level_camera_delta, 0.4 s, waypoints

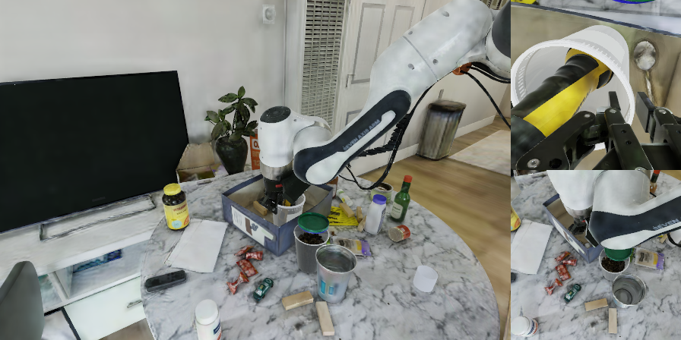R 60 477 685, 5 95 30, -67 26 -70, 23. Camera 601, -1 45 90, 100 2 0

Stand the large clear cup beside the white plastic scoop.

R500500500500500500486
